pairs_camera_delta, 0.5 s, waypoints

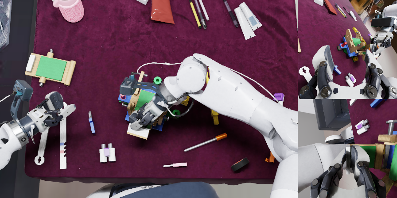R -44 81 1175, -67 61 43, 19 -41 89, 8. L -237 9 1151, 76 -53 38, 60 35 -72, 70. Camera 1326, 0 -24 -97

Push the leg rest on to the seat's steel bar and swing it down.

R: position x=+3 y=-3 z=+8 rotation rx=-0.1 ry=+0.1 rz=+0.1 grip=-8 | L: grip=-1
